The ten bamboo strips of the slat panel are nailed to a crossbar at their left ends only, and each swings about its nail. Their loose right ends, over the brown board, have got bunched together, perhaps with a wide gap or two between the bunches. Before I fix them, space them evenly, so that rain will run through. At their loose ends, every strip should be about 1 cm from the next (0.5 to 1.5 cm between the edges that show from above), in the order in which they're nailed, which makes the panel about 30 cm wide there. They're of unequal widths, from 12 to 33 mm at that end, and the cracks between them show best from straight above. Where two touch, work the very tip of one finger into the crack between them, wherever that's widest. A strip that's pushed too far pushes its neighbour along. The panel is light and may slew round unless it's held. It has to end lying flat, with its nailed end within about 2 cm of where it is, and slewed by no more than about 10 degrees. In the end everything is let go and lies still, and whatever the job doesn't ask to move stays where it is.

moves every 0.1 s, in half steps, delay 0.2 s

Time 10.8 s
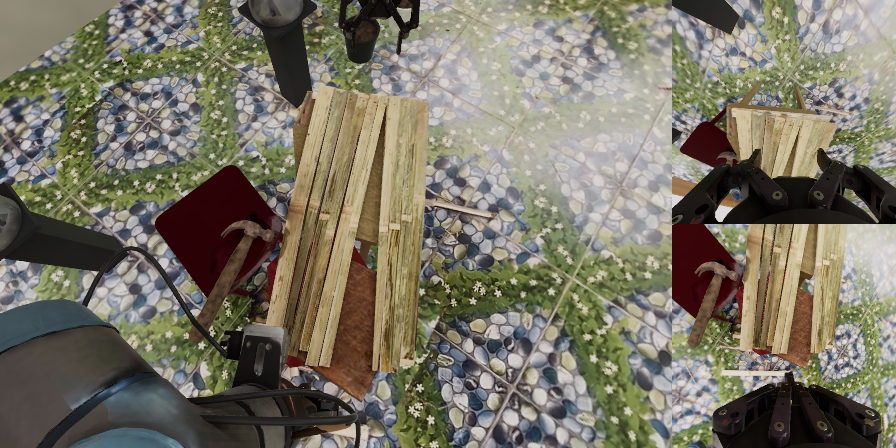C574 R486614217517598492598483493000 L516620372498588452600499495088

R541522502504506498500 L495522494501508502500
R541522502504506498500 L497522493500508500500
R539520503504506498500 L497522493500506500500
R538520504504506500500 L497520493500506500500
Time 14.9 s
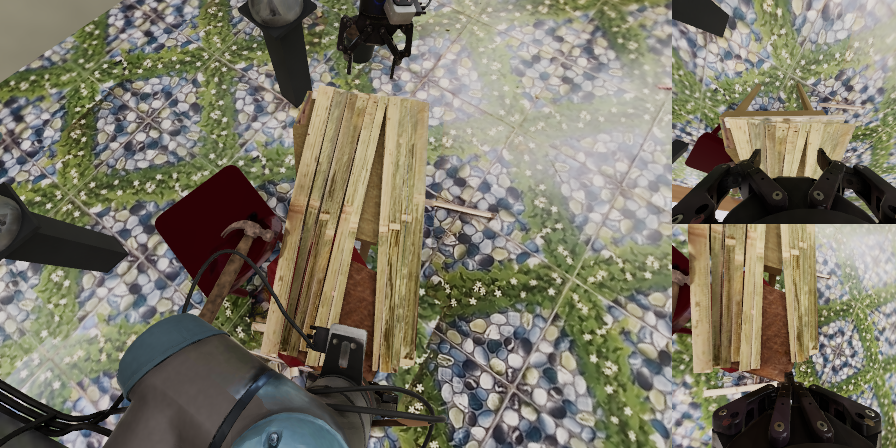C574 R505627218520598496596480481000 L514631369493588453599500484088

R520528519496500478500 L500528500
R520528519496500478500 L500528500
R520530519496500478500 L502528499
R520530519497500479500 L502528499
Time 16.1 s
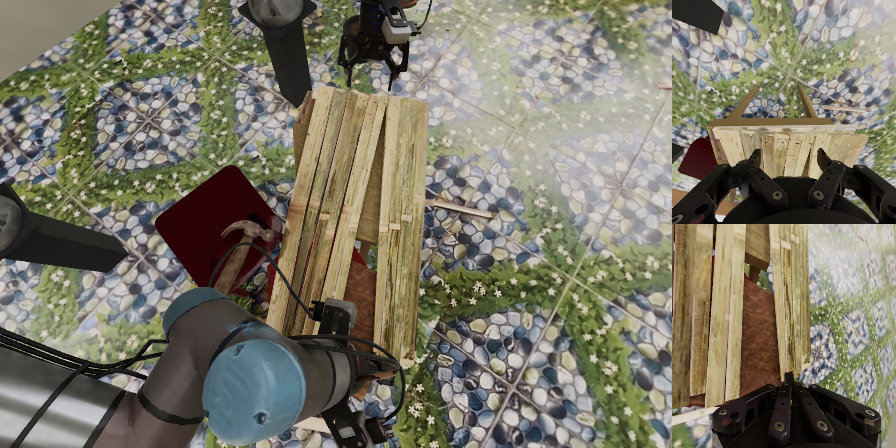C574 R511637224542590492589457483000 L514640368493588453599500484088

R509518509498500492500 L501514502
R506516508498500492500 L501512502
R506514508498500492500 L501512502
R506514508499500494500 L500510500
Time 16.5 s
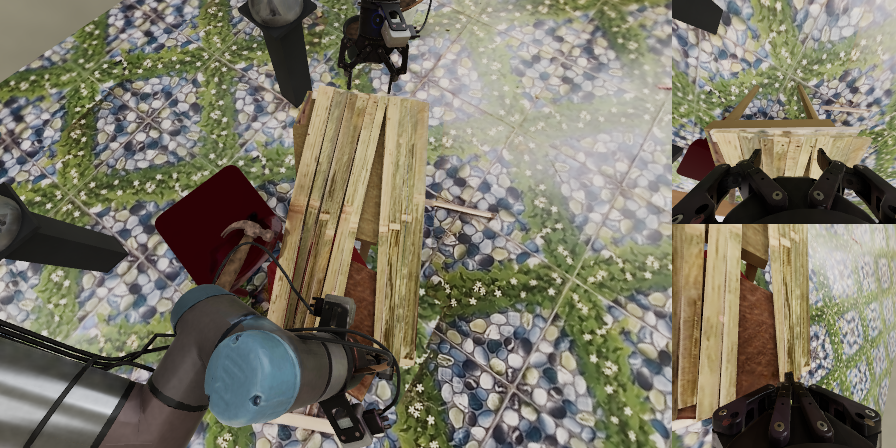C574 R513640225546588491587453483000 L514642368493588453599500484088

R505512506499500494500 L502508499
R505512506 L502508499
R503510505 L502508499
R503510505500500496500 L501506502
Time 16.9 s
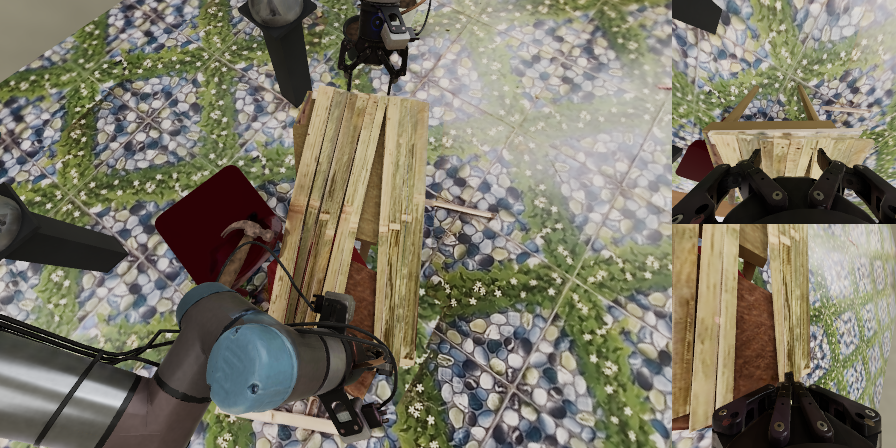C574 R513641225548587490585451483000 L514643368492588453599500484088

R503510505 L501506502
R503510505 L501506502
R503508505500500496500 L501506502
R503508505 L501506502
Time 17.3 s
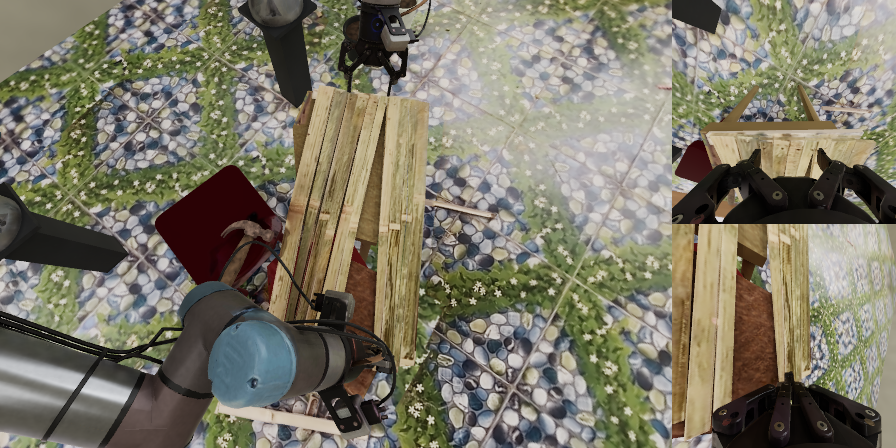C574 R514642226550586490585449483000 L514644368492588453599500484088

R503508505500500496500 L501506502
R502508504 L501506502
R502508504500500496500 L501506502
R502508504 L501506502
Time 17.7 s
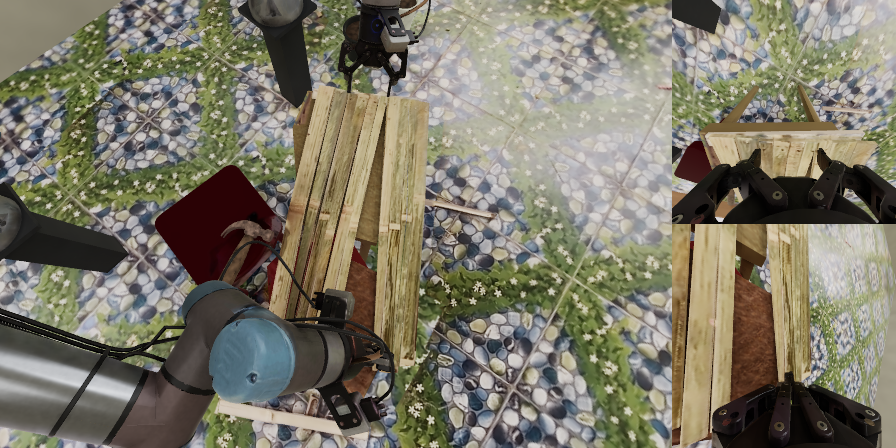C574 R514643226551585490584448483000 L514644368492588453599500484088

R502508504498500496500 L500506500
R502506504 L500504500
R502504504
R499504503
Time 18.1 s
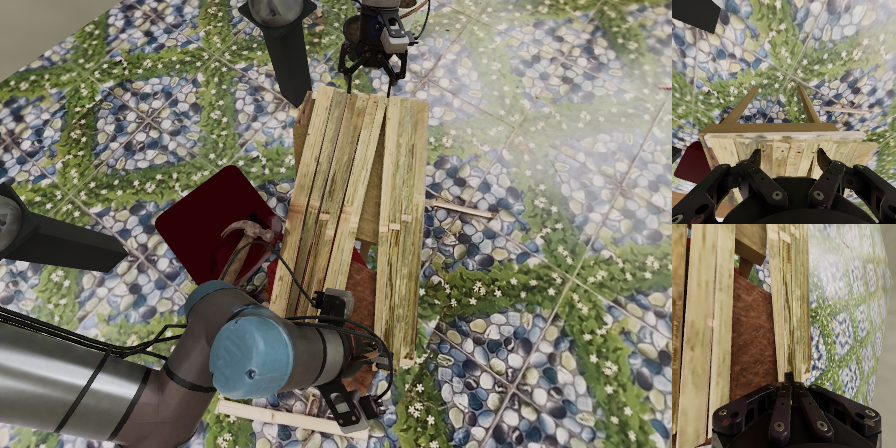C574 R515644227553584490583447483000 L514645368492588453599500484088

hold
hold
hold
hold
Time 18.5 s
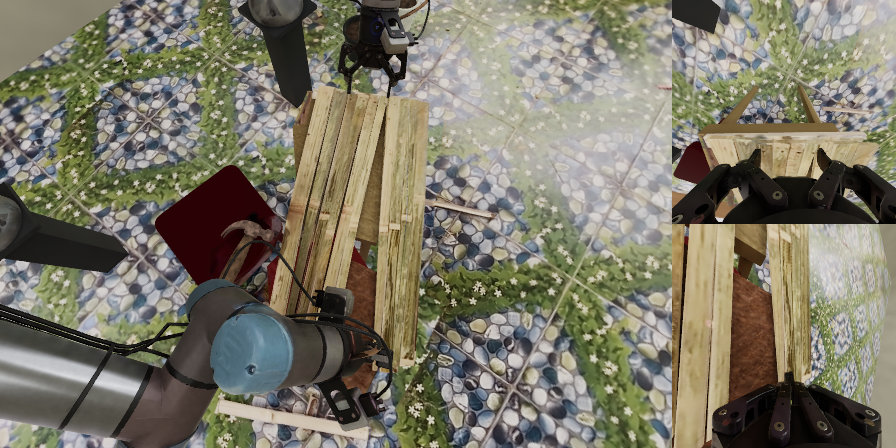C574 R515644227553584489583446484000 L514645368492588453599500484088

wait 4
R502500499 L502502499
R502502499 L500504500
R500504500 L500506500
R501504502 L502508499
R501506502 L500508500
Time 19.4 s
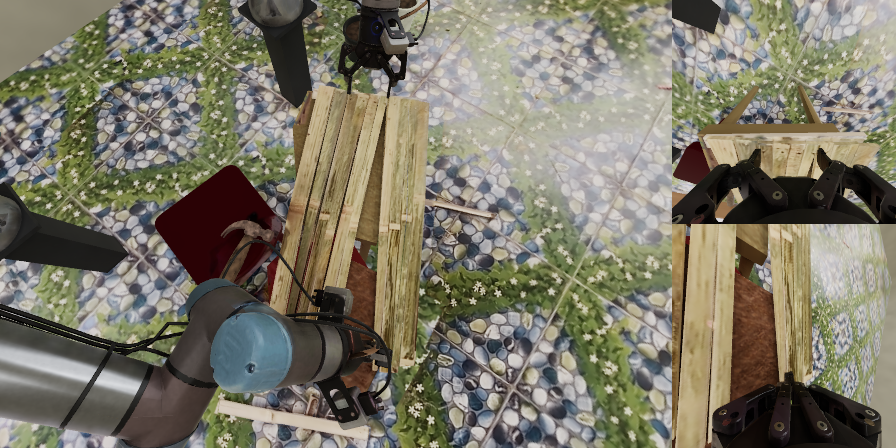C574 R515645227553584489583446484000 L514645368493588453599500484088

R501506502 L501508502
R501508502 L501508502
R501508502 L501508502
R501510502 L501508502
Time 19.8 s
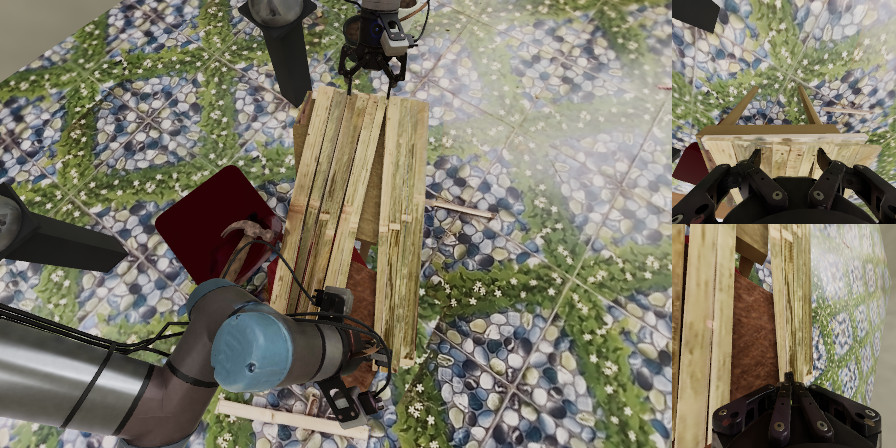C574 R515645227553584489583446484000 L514646368493588453599500484088

R501510502 L500508500
R501510502 L500508500
R501508502 L500508500
R501508502 L500508500
